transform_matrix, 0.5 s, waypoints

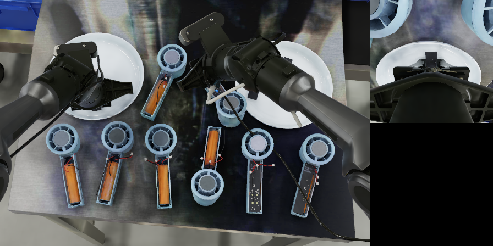R 391 -34 79, 43 27 -86, -54 84 -1, 29. L 346 188 18, 27 3 -96, -12 99 -1, 18. Camera -20 13 859, 35 -1 -94, 0 -100 1
right matrix: -0.718 -0.544 0.434 0.391 -0.470 0.839 0.275 -0.034 -0.514 -0.007 -0.858 0.079; gripper: 0.029
left matrix: -0.955 -0.122 0.269 0.346 -0.119 0.993 0.026 0.188 -0.270 -0.007 -0.963 0.018; gripper: 0.018

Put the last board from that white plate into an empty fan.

right matrix: -0.736 -0.536 0.414 0.388 -0.466 0.844 0.265 -0.039 -0.491 0.002 -0.871 0.074
left matrix: -0.958 -0.127 0.256 0.343 -0.123 0.992 0.030 0.189 -0.258 -0.003 -0.966 0.012; gripper: 0.000
